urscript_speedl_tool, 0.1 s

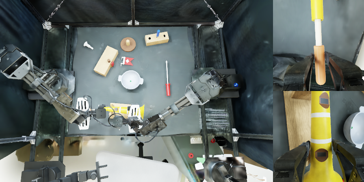R -32 953 89, -32 83 46, 8 -46 89, 39. L -255 906 85, -1 98 20, 6 20 -98, 19. Camera 1058, 1 98 21, 100 -1 0

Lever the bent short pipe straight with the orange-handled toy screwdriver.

speedl(in_tool([0.002, 0.005, -0.006, 0.00, 0.06, 0.03]), a=5) # right
rq_move(255) # right
speedl(in_tool([0.015, 0.000, 0.009, 0.00, 0.00, 0.00]), a=5) # left
rq_move(255) # left
